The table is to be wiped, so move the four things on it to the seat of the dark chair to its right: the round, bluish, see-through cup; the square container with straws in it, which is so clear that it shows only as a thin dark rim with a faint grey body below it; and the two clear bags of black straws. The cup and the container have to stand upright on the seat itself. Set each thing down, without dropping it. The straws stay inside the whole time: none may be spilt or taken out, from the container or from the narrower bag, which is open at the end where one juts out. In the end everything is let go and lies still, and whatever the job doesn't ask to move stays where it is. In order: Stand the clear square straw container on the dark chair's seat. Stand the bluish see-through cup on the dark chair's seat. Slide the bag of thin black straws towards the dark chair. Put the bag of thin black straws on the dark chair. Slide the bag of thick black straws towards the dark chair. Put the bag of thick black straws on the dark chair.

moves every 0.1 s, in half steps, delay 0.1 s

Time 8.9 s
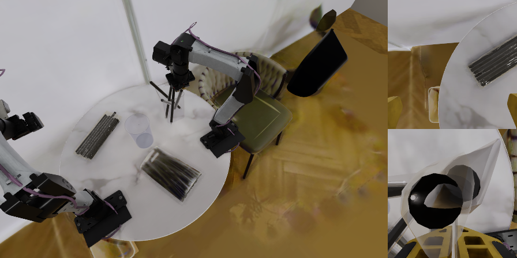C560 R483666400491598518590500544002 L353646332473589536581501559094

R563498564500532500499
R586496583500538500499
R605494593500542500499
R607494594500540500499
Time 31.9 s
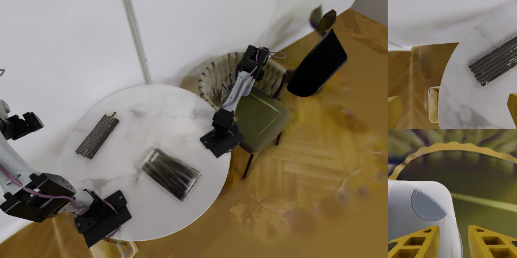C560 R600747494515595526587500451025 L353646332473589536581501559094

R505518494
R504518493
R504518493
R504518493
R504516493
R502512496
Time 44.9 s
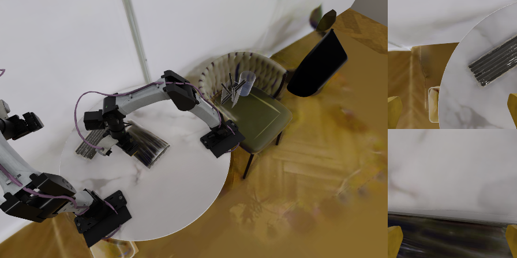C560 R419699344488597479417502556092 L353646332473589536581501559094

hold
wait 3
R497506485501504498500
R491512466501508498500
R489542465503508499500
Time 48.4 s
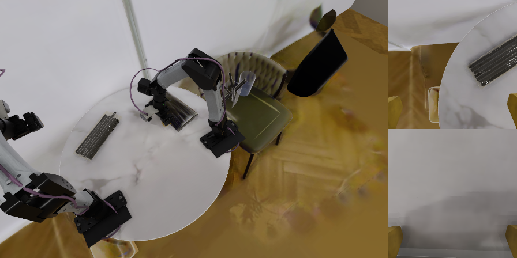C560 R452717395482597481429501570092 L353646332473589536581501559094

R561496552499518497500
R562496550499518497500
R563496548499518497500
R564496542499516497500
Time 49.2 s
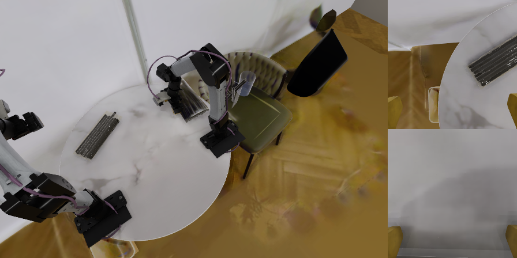C560 R466717415478597486446500584092 L353646332473589536581501559094

R543496500497502496500
R537496499
R532496494
R531498492495500497500
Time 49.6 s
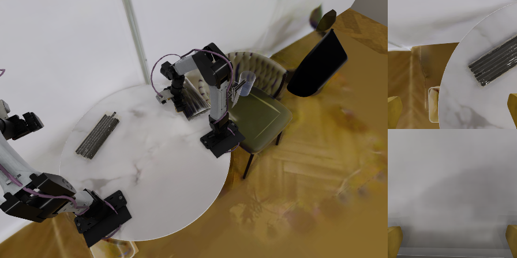C560 R470717417478597487448500586092 L353646332473589536581501559094

R531498492
R531498492
R530496491497500496500
R525496486
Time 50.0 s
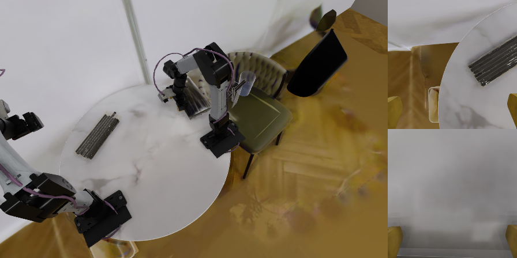C560 R472717420478597487449500586092 L353646332473589536581501559094

R520496483
R518496482
R518498482
R518498482
R518498482
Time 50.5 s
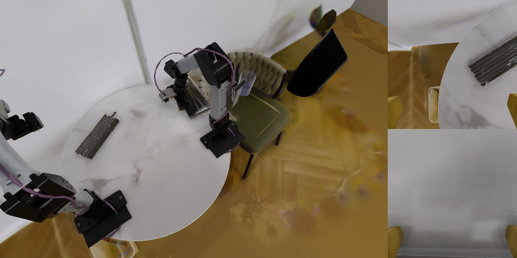C560 R473717420477597487450500586092 L353646332473589536581501559094

R515496485
R509498491
R505500496
hold
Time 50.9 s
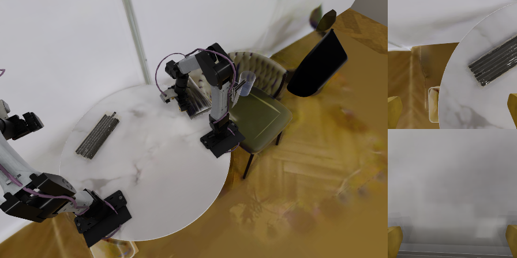C560 R475717418479597486449502586092 L353646332473589536581501559094

hold
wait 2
R498480499
R496458498
R495418502495506502500
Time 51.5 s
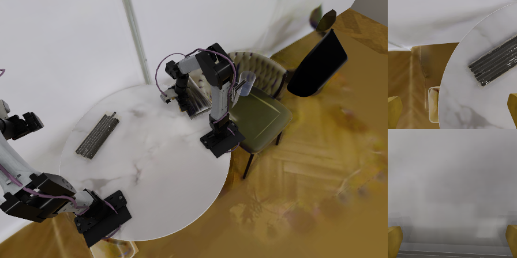C560 R475716417479597485449503586092 L353646332473589536581501559094

R494386508492514503500
R510392521477536506500
R534414522459556506500
R552450520442568504500
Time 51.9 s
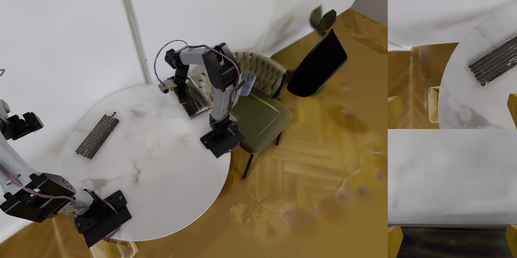C560 R475701421475596485457503590092 L353646332473589536581501559094

R552468518436572505500
R544480519433572508500
R539480520434572511500
R536476526437574513500
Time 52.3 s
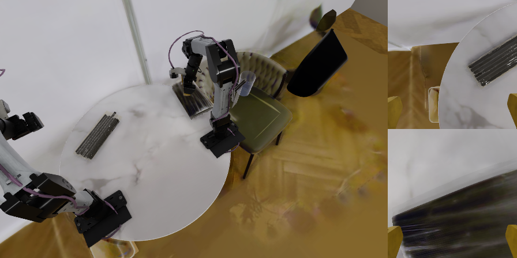C560 R486696427465589472493528596092 L353646332473589536581501559094

R534472529437574513500
R534472531437574513500
R533470535437576513500
R535474536436576514500
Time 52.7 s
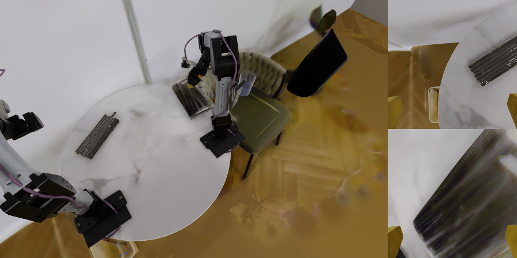C560 R494694433451580466523549584092 L353646332473589536581501559094

R535476536436576514500
R536490539434574518500
R535500541433574521500
R530534538438562529500
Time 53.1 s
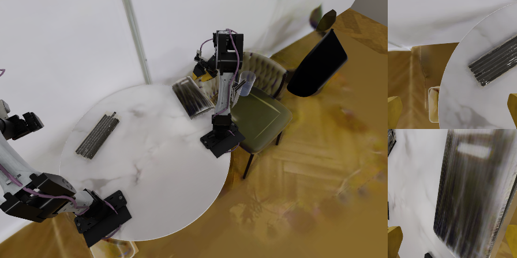C560 R504692440432566469549573549092 L353646332473589536581501559094

R525560535444552534500
R510584528457532539500
R501594521471518539500
R494580515484508535500
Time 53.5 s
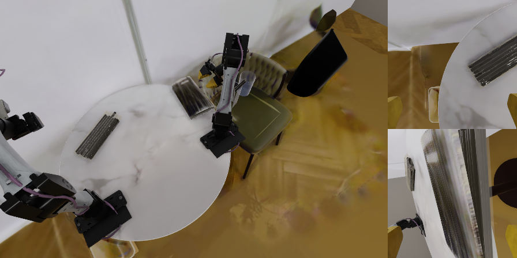C560 R510701444418550472547587517092 L353646332473589536581501559094

R494560515495506527500
R496528516502504519500
R497510514503504513500
R496502512502504510500
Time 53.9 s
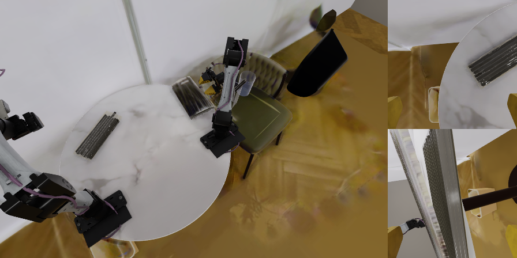C560 R509713445412537471536593509092 L353646332473589536581501559094

R496500507498504508500
R495502504495504506500
R495502504495502506500
R496502503494502503500
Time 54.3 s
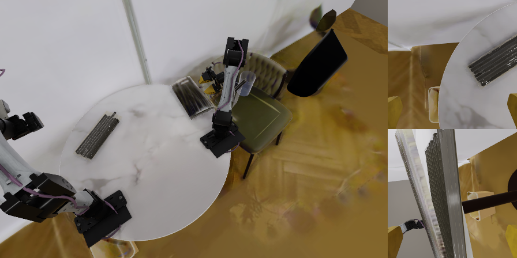C560 R509713446411536472534593511092 L353646332473589536581501559094

hold
hold
hold
hold
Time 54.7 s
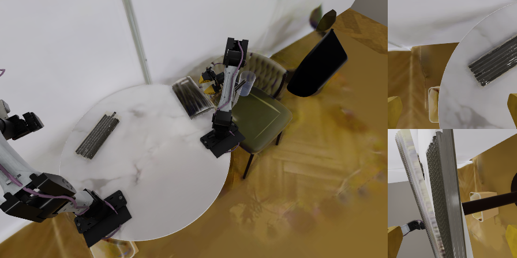C560 R509713446410534473532594509092 L353646332473589536581501559094

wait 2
R484502496
R470502493
R450504488
R436504485
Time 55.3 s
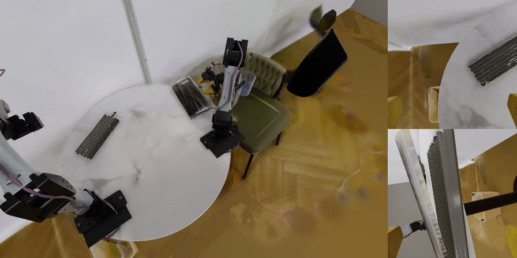C560 R507713445410532472532595506092 L353646332473589536581501559094

R429500490507500499500
R431494498513502497500
R441492505514504498500
R450494506514506498500
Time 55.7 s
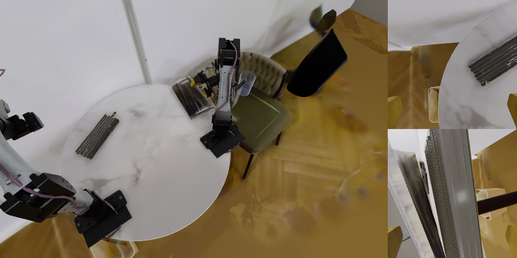C560 R496715441410532469532595504092 L353646332473589536581501559094

R468484510512506499482
R482472509509504500482
R487460504506502501468
R488454501504500500477
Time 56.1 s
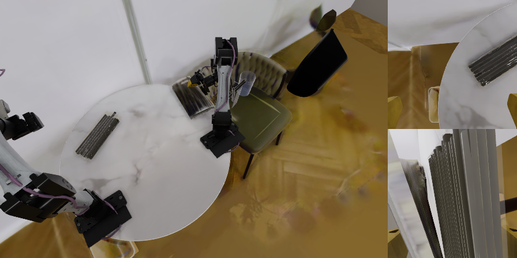C560 R492714442410533472532594506070 L353646332473589536581501559094

R487448495503500499460
R485448490501498498460
R486446488502498496460
R491450486501496494463
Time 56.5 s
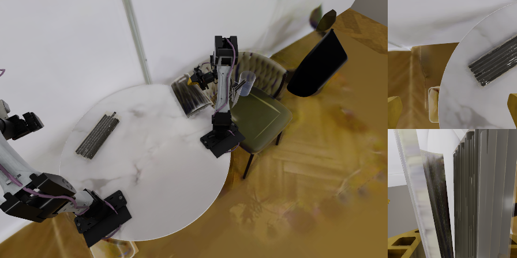C560 R491707443409531474531595507037 L353646332473589536581501559094

R498434490500498496464
R502418492500498496464
R506414497502496496464
R509416500505496496490
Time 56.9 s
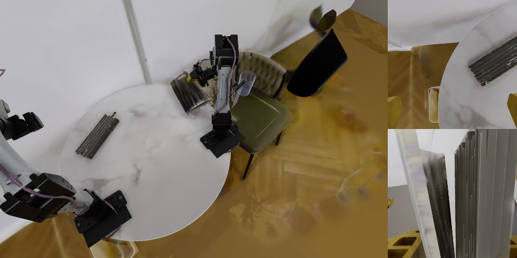C560 R490701442409532473531595506037 L353646332473589536581501559094

R509440496
R506462489
R505478491
R505484494506498497490
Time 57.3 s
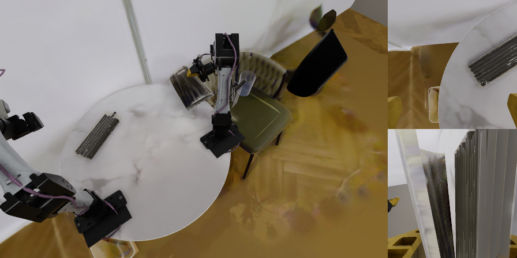C560 R490692443409532472532595505037 L353646332473589536581501559094

R505484496508498497490
R504486497510498498490
R504486497508498497490
R504492497
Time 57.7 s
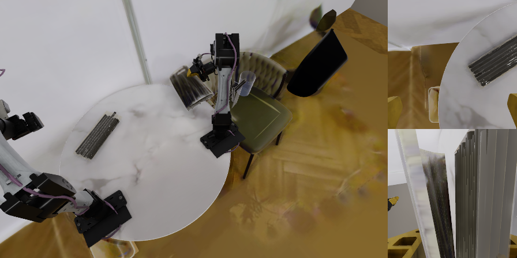C560 R491691442410533472532594507037 L353646332473589536581501559094

hold
hold
hold
hold
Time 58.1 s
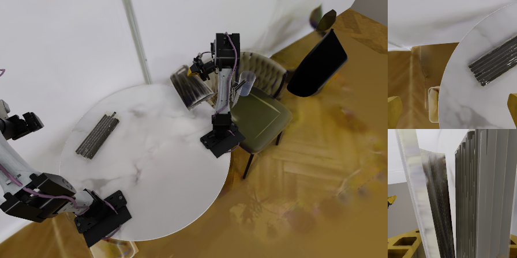C560 R491690442410534472533594508037 L353646332473589536581501559094

R510498516500516500490
R519494532498530499490
R533490558499552497490
R540484579501566498490
R542482594501576498490
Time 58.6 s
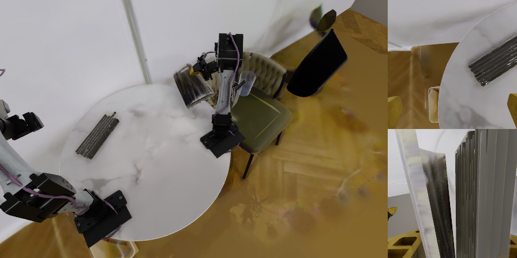C560 R495690445408537485537593503037 L353646332473589536581501559094

R542482605502578501490
R548480613502580501490
R554478618504582502490
R570476617506584501490
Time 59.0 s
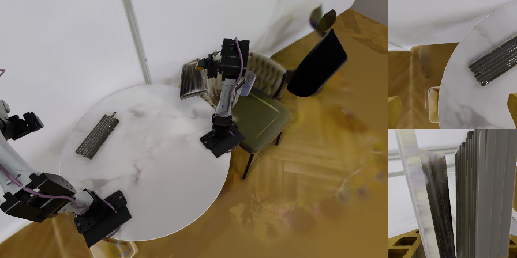C560 R503689455411542519540590486036 L353646332473589536581501559094

R582474615507586499490
R603472610510590498490
R618470602511592497490
R643468585512594495490
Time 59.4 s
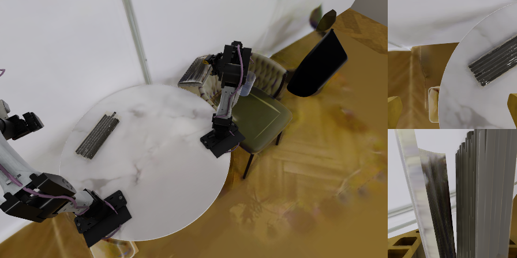C560 R512689464424546547534589468036 L353646332473589536581501559094

R663468573513594493490
R683468556514596491490
R692472543514594491490
R696472534514592491490
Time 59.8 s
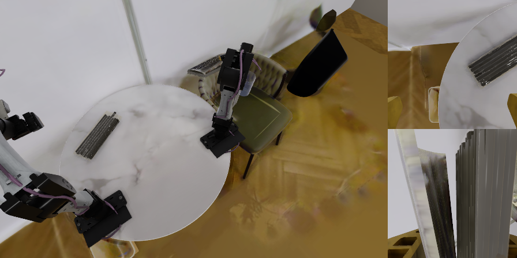C560 R538689471459551576516586451036 L353646332473589536581501559094

R699472529514592489490
R699472515514590487490
R701476507513590484490
R703484490511588483490
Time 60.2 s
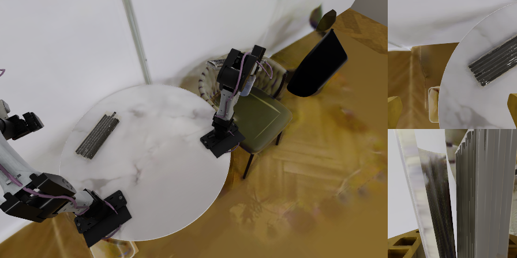C560 R566690470498554584495584446036 L353646332473589536581501559094

R703482481512588481490
R702476467514584478490
R700470457516582474490
R697476447514578473490
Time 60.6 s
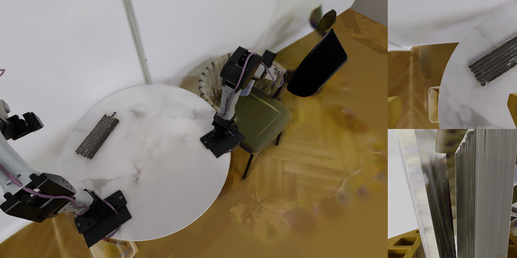C560 R592695462533559574476581446036 L353646332473589536581501559094

R693482440513576471490
R681508443511570470490
R669532448511566470490
R636568464513552471490
